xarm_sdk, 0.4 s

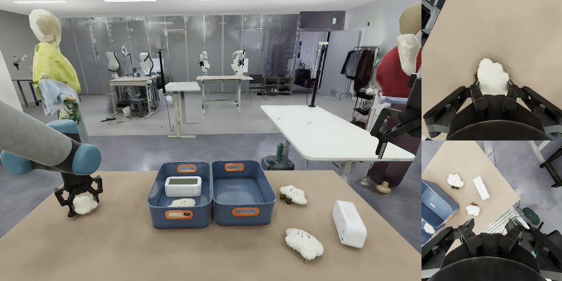R 329 -404 310, 2 0 -100, -67 -74 -2, 85. L 553 426 21, 0 1 -100, 62 -78 -1, 58. Camera -27 -24 505, 92 1 -38, 1 -100 -1
right.set_servo_cartesian([329.2, -404.1, 309.7, -179.1, -0.8, -42.2])
right.set_gripper_position(850)
left.set_servo_cartesian([552.8, 426.3, 21.2, -179.6, 0.0, 38.5])
left.set_gripper_position(584)

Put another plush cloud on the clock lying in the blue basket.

left.set_servo_cartesian([563.3, 387.3, 116.3, -179.9, -0.2, 38.5])
left.set_gripper_position(184)
